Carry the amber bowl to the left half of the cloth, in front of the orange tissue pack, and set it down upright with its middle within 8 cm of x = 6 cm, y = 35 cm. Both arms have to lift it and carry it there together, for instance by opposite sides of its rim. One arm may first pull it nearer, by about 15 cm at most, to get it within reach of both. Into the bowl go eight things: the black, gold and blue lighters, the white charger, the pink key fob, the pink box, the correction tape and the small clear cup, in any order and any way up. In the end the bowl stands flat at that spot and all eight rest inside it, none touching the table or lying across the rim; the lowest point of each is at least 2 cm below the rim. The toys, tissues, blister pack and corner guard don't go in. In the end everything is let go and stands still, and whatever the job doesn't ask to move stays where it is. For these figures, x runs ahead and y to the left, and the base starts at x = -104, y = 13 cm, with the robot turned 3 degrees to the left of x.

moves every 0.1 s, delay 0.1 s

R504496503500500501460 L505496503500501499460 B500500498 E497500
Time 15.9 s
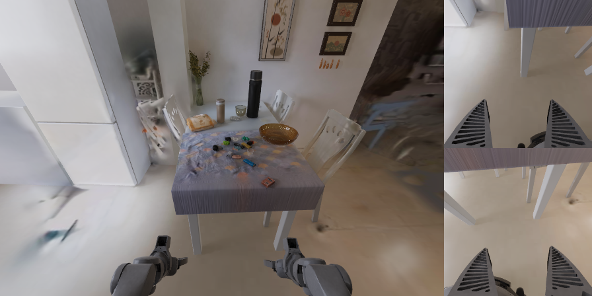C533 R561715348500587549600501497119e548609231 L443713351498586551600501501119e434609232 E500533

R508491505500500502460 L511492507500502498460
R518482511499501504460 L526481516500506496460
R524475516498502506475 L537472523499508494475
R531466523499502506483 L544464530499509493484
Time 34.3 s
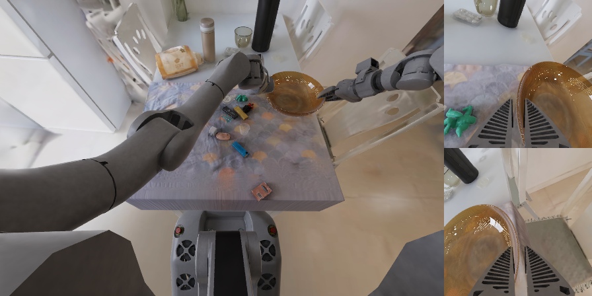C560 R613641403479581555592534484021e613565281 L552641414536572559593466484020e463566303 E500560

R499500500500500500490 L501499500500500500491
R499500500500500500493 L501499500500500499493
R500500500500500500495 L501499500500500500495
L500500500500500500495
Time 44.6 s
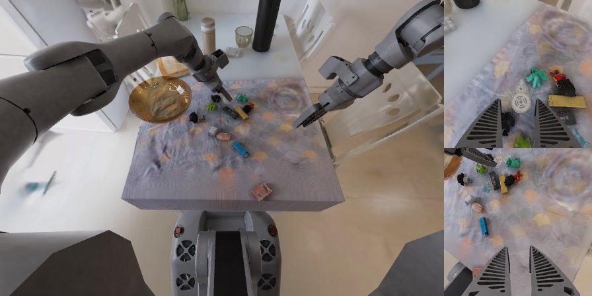C560 R569621347466594503586531541043e628535281 L506647411540587530559500419067e436537318 E500560

L508510501
L504505500
L502502499
hold
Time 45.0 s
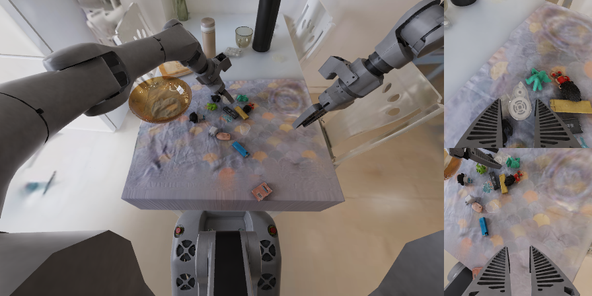C560 R569621347466594503586531541043e628535281 L509650412541586530559500419067e442538318 E500560

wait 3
L501502498500503500500
L501503496500506500500
L501501499500504500500
L501498502
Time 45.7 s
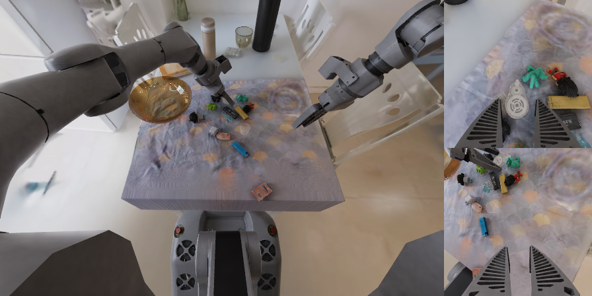C560 R569621347466594503586531541043e628535281 L509651410542587527555500417067e442538319 E500560

L501498502
L500499502
hold
L500498501
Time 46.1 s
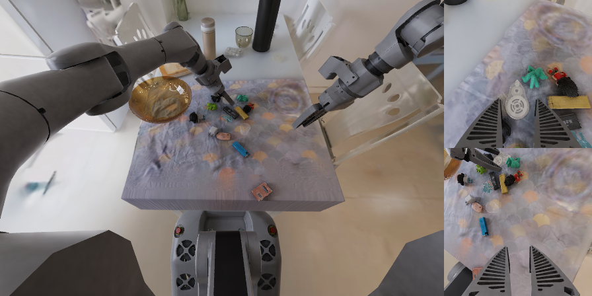C560 R569621347466594503586531541043e628535281 L509651410542587527555500416067e443538319 E500560

L500498501
L499499501
L499499502
L499499502
hold
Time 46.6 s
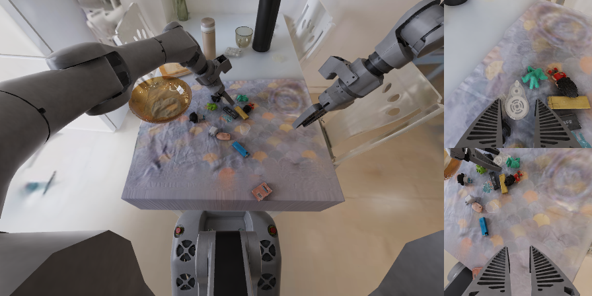C560 R569621347466594503586531541043e628535281 L509651410542587527555500416067e443538319 E500560

hold
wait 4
L500500500500500500495
L500500500500500500495
L500500500500500500490
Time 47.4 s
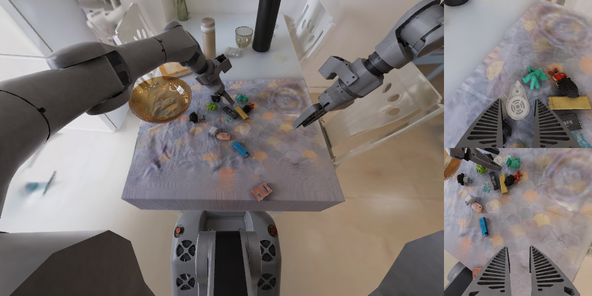C560 R569621347466594503586531541043e628535281 L509651411542587527555500416064e443537319 E500560

L500500500500500500490
L500500500500500500490
L500500500500500500490
L500500500500500500490
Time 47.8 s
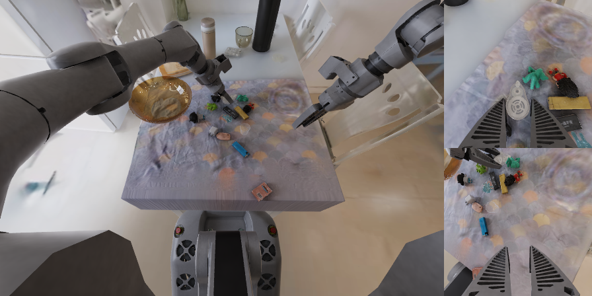C560 R569621347466594503586531541043e628535281 L509651411542587527555500416047e443537319 E500560

L500500500500500500490
L499500500500500500490
L499500500500500500495
L500500500500500500495
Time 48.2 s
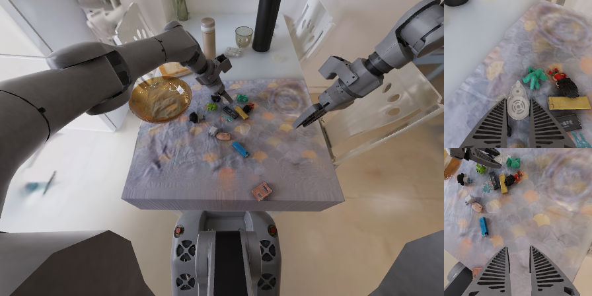C560 R569621347466594503586531541043e628535281 L509651411542587527555500416044e443537319 E500560

L500495500500500500495
L500489500500500500505
L498473501
L499458501
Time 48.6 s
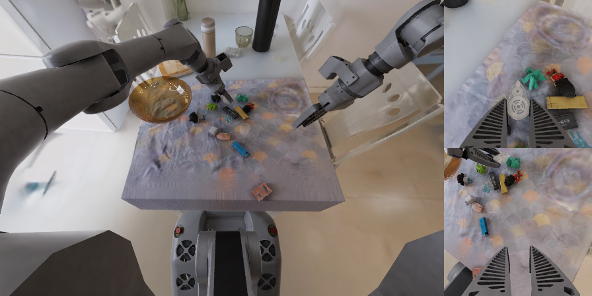C560 R569621347466594503586531541043e628535281 L509648410542587527554500416044e441536319 E500560

L486447501501499499500
L472443499501498498500
L448461497502497497500
L434481495503497497500
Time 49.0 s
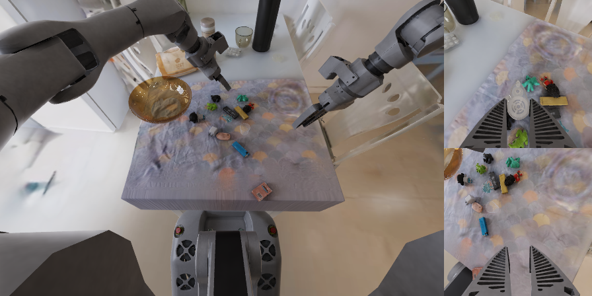C560 R569621347466594503586531541043e628535281 L503628409544585528554500416044e427530316 E500560

L425498492502497497500
L427501490502498495500e448509464
L427502490502498495500e454508462
L426508487502498497500
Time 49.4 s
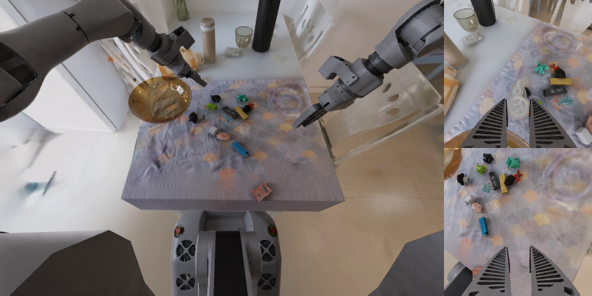C560 R569621347466594503586531541043e628535281 L477624407548581533556500417044e406531305 E500560

L430517490502497497500
L434527491502497496500
L450541492501498497500
L464548494
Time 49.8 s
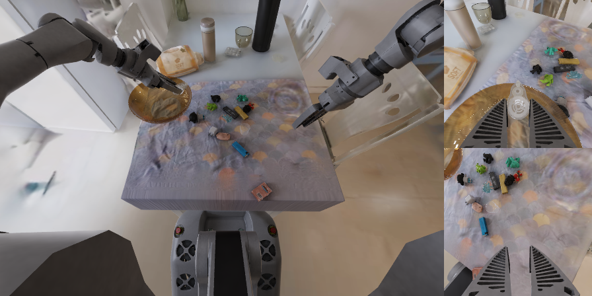C560 R569621347466594503586531541043e628535281 L451632404551578537558500419044e396533294 E500560

L480541495500499499500
L490530497e506518500
L495519498
L499514497
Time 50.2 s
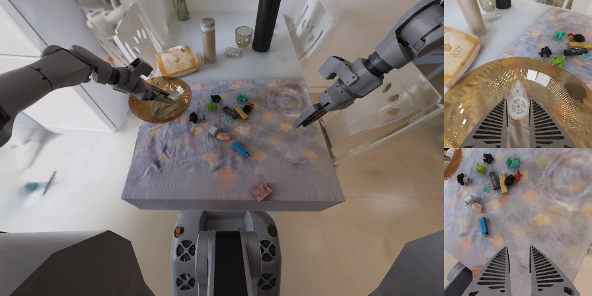C560 R569621347466594503586531541043e628535281 L443645403551577538559500420044e397539294 E500560

L500506499
L500502499
hold
hold
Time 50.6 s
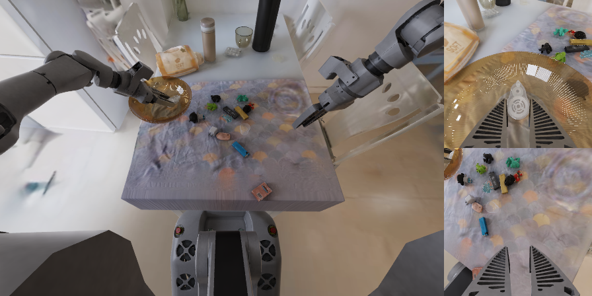C560 R569621347466594503586531541043e628535281 L443648402552577538559500420044e398541294 E500560

hold
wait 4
L501499501501500500514
L501499501501500500514
L500500501500500500510
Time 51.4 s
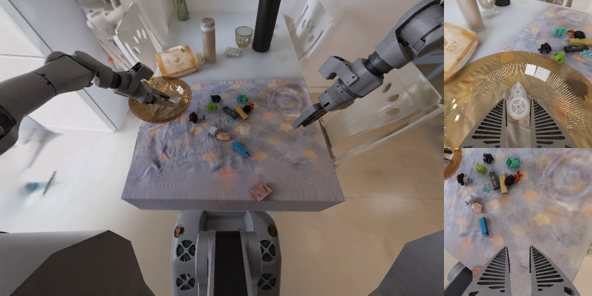C560 R569621347466594503586531541043e628535281 L443648402552577538559500419052e398541294 E500560

hold
hold
hold
hold
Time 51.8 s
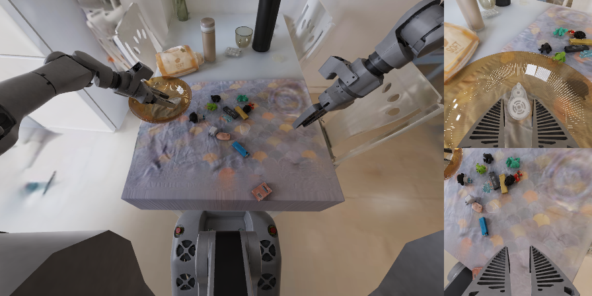C560 R569621347466594503586531541043e628535281 L443648402552577538559500419057e398541293 E500560

L503495498
L505489495500501500500
L510473491499503501500
L515461487499504502500
L526453479498510504500
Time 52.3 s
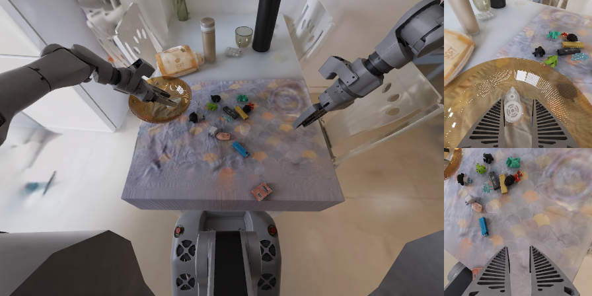C560 R569621347466594503586531541043e628535281 L447641399552578535556500417057e396538292 E500560

L533454472497514506500
L543472466496522510500
L549490462496528513500
L557496462497530513500
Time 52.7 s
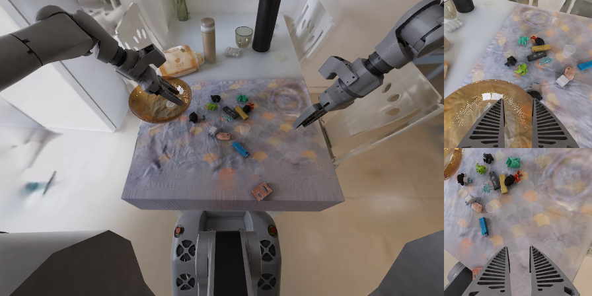C560 R569621347466594503586531541043e628535281 L458629388550584521539500408057e393530292 E500560

L558497463499531513500
L558499462500531513500
L559499462501531513500
L560500462503532513500
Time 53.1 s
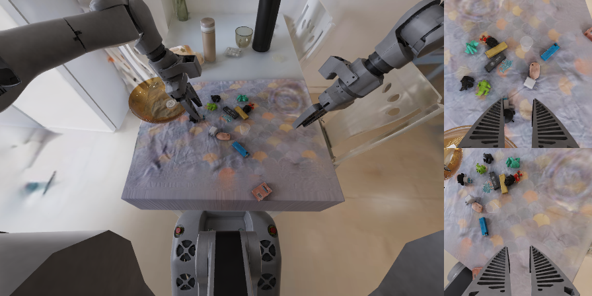C560 R569621347466594503586531541043e628535281 L482631369534594496491499400057e406527306 E500560

L560500461505532513500e548480531
L559501460507532512500e553476528
L559497466509531511500
L554502469509528510500
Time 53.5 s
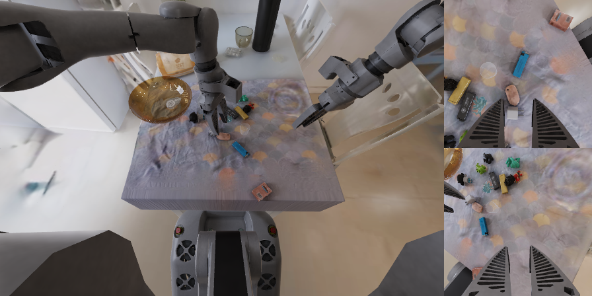C560 R569621347466594503586531541043e628535281 L503633352512599492449499414057e425522317 E500560

L549507467508525508500
L535507475505517505500e544484507
L523505483503511503500e534481504
L512498499503505501500
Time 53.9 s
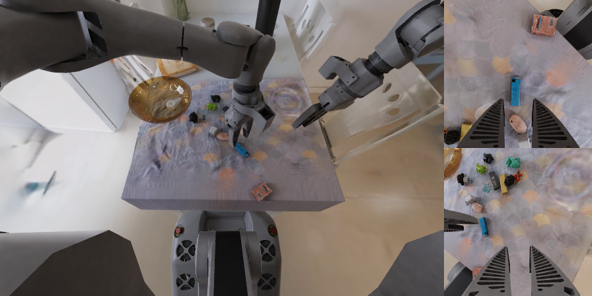C560 R569621347466594503586531541043e628535281 L519637341501600498426499432057e443518322 E500560

L505498500
hold
hold
hold
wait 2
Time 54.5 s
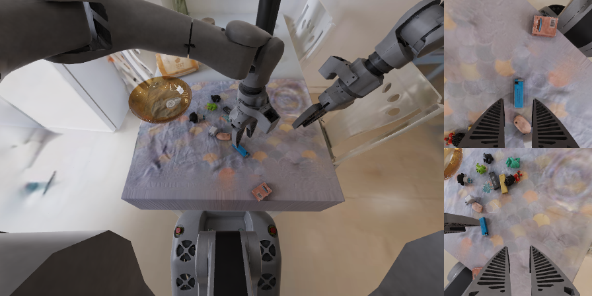C560 R569621347466594503586531541043e628535281 L521636341500600500424500435057e447515322 E500560

hold
L500506500500499500495
L500511500500499500495
L499524499500499500490
L499533499500499500493e513506500
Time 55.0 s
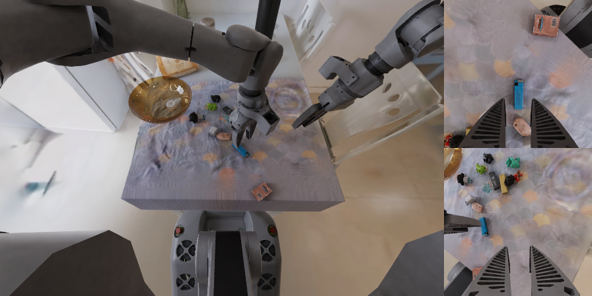C560 R569621347466594503586531541043e628535281 L521639341500600500425500434050e448516322 E500560

L500531499e515503500
L503520503
L502514502
L501511499
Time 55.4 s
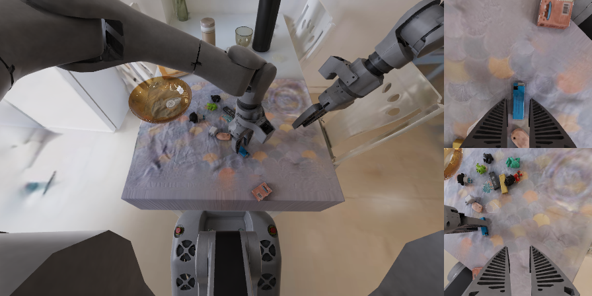C560 R569621347466594503586531541043e628535281 L520650341500600500426500433044e452519322 E500560

L501505500
L500502500e504496500
Le503496500
L502498502
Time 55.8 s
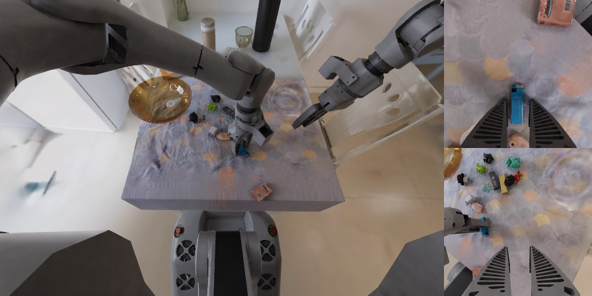C560 R569621347466594503586531541043e628535281 L520652340500600500426500433044e453520322 E500560

L502499501
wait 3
L501499501500500500495
L500500501500500500495
L500500500500501500490
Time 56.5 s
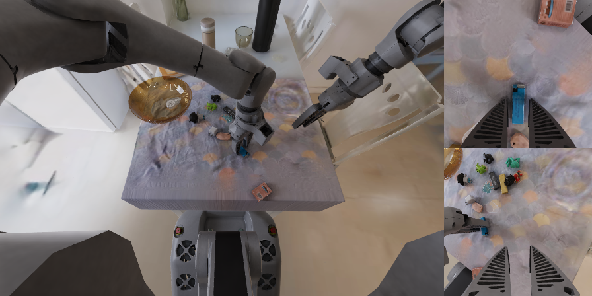C560 R569621347466594503586531541043e628535281 L520652341500600500426500433040e453519322 E500560

L500500500500501500490
L499500500500500500490
L499500501500500500490
L499500501500500500490
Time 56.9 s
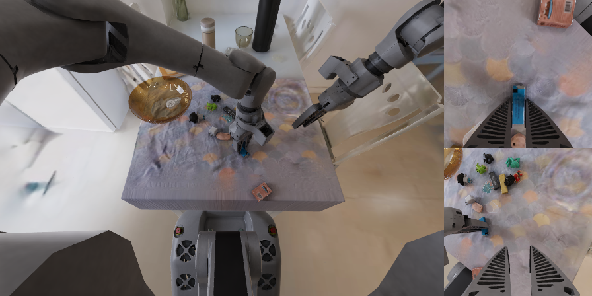C560 R569621347466594503586531541043e628535281 L521652340500600500425500434024e453519322 E500560

L499500501500500500490
L499500501500500500490
L498500501500500500495
L498500501500499500495
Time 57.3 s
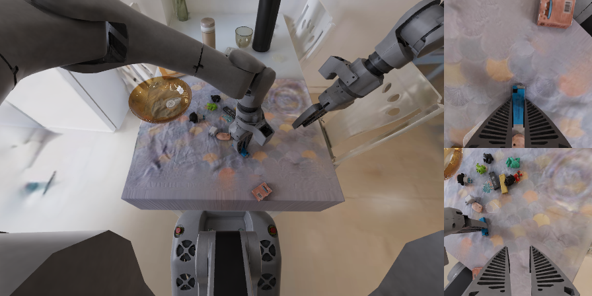C560 R569621347466594503586531541043e628535281 L521652340500600500425500434021e453519322 E500560

L499495501500500500495
L499489501500500500505
L493475503500499501500
L487463505500498501500
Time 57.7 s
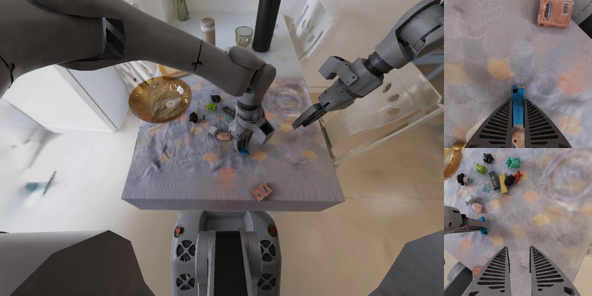C560 R569621347466594503586531541043e628535281 L521650341501600500425500434021e452518322 E500560

L469463517501495500500
L451468525501493500500e462465495
L440476529500491501500e459468492
L440478535502491500500
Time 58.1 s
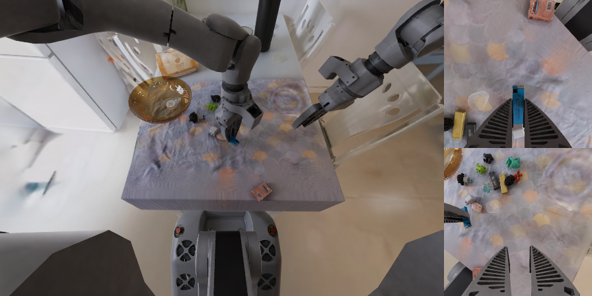C560 R569621347466594503586531541043e628535281 L507637347499600500430499429021e440506321 E500560

L439483532501491500500
L437485530500491501500
L437485532501491501500
L437484532501491501500
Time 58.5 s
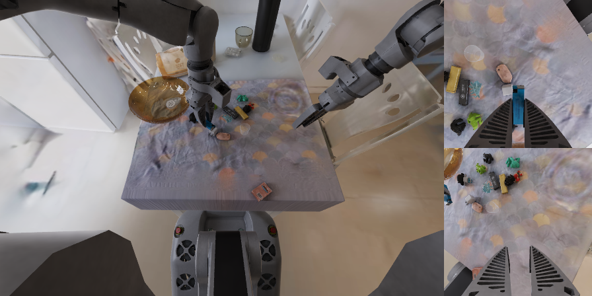C560 R569621347466594503586531541043e628535281 L483630359499600500438500421021e426500316 E500560

L437484531501491500500e476486486
L436485532501491500500e481487487
L440486534501491500500
L439491531500491501500
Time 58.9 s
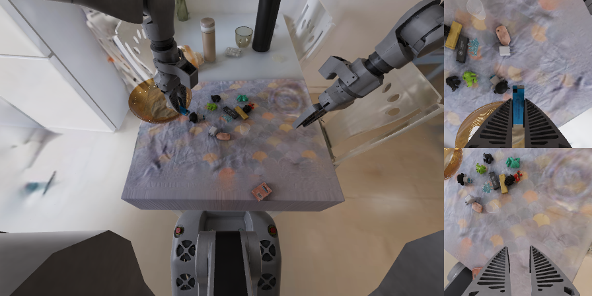C560 R569621347466594503586531541043e628535281 L462625369498600501446500416021e417496311 E500560

L443515526500492501500
L448535523500493501500
L462549513499495500500
L474552508500497500500
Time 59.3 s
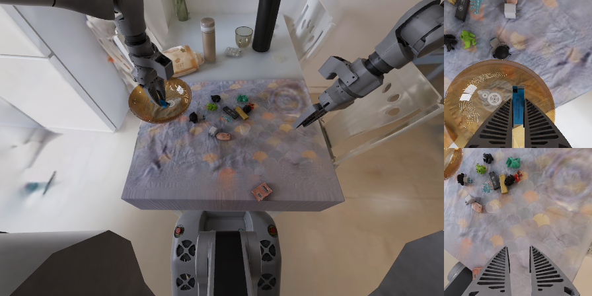C560 R569621347466594503586531541043e628535281 L438631382498600502457500410021e415501311 E500560

L484542503
L488531501499499501500e513517508
L493519501e511510506
L498510501
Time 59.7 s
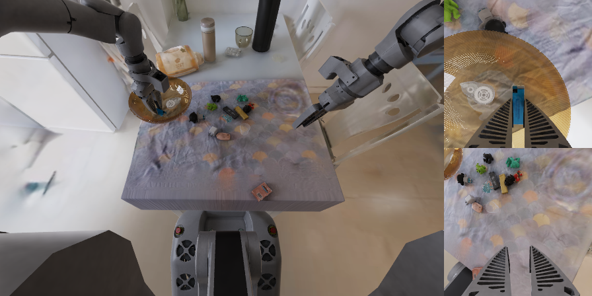C560 R569621347466594503586531541043e628535281 L431645384497600501459500409021e418510314 E500560

L500506500
L500503500
hold
hold
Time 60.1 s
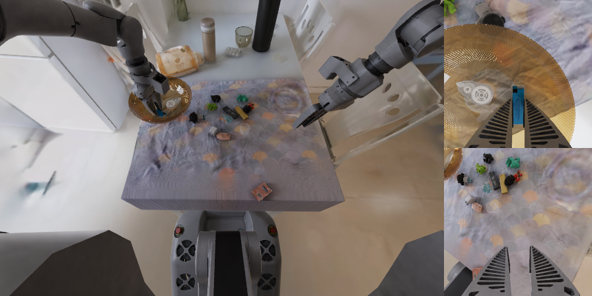C560 R569621347466594503586531541043e628535281 L431647384497600501459500409021e419511315 E500560

hold
hold
L501501500500500500525
L501500500500500500525
L501500500500500500516
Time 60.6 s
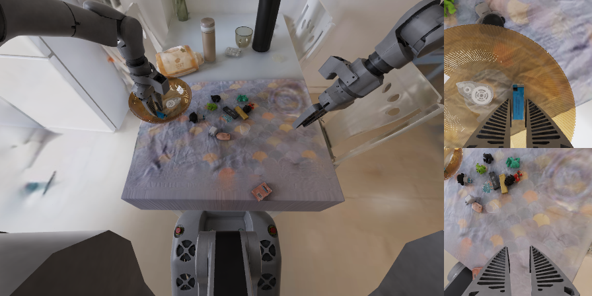C560 R569621347466594503586531541043e628535281 L431647384497600501459500409036e420511315 E500560

hold
hold
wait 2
L503493500
L506486500
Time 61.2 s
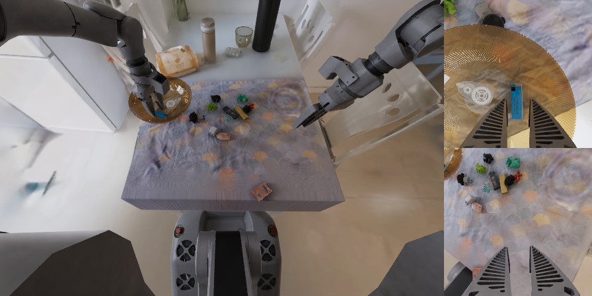C560 R569621347466594503586531541043e628535281 L431647384497600501459500409044e420511315 E500560

L515468501500501501500
L523454502501501502500
L543455505503504503500
L558463506503507505500
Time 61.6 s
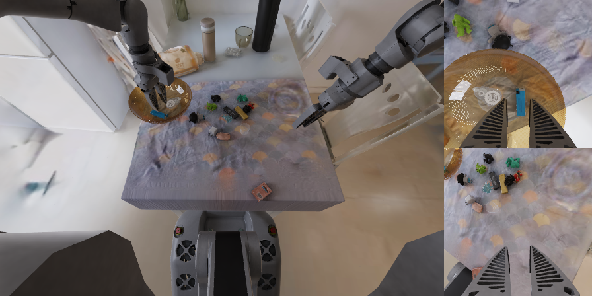C560 R569621347466594503586531541043e628535281 L439635385495600502458500409044e421504315 E500560

L569483505503510507500
L572498505504510508500
L574507503504511508500
L574509503505511508500
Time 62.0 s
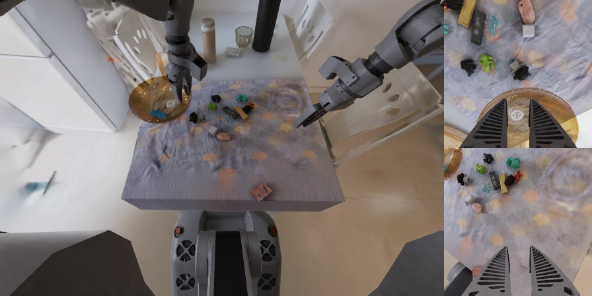C560 R569621347466594503586531541043e628535281 L466629387487599508447500415044e437500319 E500560

L573509503505511508500e571510503
L573509503505511508500e575514497
L570510504505510507500
L564513502505509506500
